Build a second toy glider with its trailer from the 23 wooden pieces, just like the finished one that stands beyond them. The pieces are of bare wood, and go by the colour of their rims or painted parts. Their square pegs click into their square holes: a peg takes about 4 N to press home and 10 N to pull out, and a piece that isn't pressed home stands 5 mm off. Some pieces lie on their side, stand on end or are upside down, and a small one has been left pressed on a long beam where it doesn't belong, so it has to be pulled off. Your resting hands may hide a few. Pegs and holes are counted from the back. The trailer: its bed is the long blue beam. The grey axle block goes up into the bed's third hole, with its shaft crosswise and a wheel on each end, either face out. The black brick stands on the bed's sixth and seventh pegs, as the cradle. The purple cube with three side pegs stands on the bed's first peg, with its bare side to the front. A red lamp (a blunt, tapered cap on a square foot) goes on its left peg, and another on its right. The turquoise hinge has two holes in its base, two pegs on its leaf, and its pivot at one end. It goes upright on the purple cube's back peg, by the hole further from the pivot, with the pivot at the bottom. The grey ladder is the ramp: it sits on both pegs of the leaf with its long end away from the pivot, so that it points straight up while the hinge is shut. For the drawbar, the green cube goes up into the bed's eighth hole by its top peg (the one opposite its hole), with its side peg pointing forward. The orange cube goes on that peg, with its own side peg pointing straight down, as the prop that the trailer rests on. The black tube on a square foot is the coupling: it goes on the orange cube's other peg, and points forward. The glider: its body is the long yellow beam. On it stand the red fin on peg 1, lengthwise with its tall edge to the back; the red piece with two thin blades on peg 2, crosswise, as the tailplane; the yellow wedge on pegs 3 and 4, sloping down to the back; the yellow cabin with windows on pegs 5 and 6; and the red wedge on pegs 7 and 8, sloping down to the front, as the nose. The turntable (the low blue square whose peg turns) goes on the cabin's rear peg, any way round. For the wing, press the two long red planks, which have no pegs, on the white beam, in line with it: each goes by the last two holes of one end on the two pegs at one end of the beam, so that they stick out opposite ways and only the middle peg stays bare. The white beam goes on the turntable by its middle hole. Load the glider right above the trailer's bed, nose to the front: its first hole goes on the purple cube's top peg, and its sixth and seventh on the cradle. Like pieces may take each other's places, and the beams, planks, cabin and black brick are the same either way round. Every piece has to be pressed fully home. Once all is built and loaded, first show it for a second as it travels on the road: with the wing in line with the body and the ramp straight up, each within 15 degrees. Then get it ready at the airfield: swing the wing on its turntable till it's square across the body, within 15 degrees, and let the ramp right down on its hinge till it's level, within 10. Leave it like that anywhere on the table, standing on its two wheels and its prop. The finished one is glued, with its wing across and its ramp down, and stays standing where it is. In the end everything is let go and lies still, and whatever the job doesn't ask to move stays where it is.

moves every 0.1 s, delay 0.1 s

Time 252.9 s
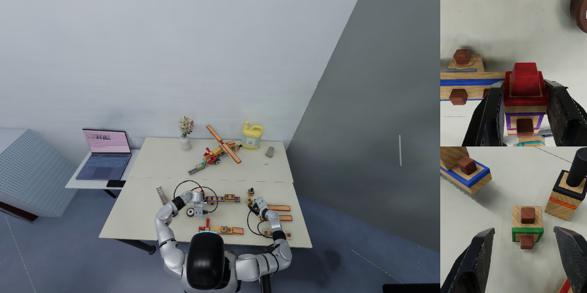C550 R548757351448551569580500560050e566716276 L471755351503596527400502502031e437698311

R502497502
R502497502
R502497502
R502498501
R501498501
